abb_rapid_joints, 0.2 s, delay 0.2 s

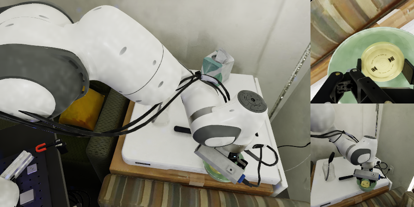R joints -11 53 -3 -86 8 141 -40, 686 -166 57, 3 2 -100, -34 94 1, 66. Camera 343 -363 739, 29 60 -74, 90 -43 0
MoveAbsJ [-11.1,53.4,-3.2,-86.5,7.7,141.5,-39.6], vmax, fine, tool0;
g_MoveTo 65.6;

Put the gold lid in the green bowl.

MoveAbsJ [-11.7,57.2,-2.4,-83.6,8.3,144.3,-40.3], vmax, fine, tool0;
g_MoveTo 26.3;
